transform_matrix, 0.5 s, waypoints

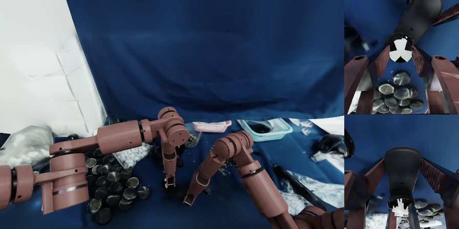R 387 -67 18, 11 24 -97, -91 41 -1, 56. L 422 7 63, 0 1 -100, -99 -14 0, 37. Base. Camera 54 -1 672, 80 -1 -60, -2 -100 -1
right matrix: -0.399 -0.910 0.112 0.387 -0.879 0.414 0.235 -0.067 -0.260 -0.005 -0.965 0.018; gripper: 0.056
left matrix: 0.144 -0.990 0.000 0.422 -0.990 -0.144 0.007 0.007 -0.007 -0.001 -1.000 0.063; gripper: 0.037
base: 0.000 0.000 0.000

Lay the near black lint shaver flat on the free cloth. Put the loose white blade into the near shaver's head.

right matrix: -0.399 -0.910 0.112 0.387 -0.879 0.414 0.235 -0.067 -0.260 -0.005 -0.966 0.018; gripper: 0.049
left matrix: 0.146 -0.989 0.001 0.423 -0.989 -0.146 0.003 0.006 -0.003 -0.002 -1.000 0.059; gripper: 0.052
base: 0.000 0.000 0.001
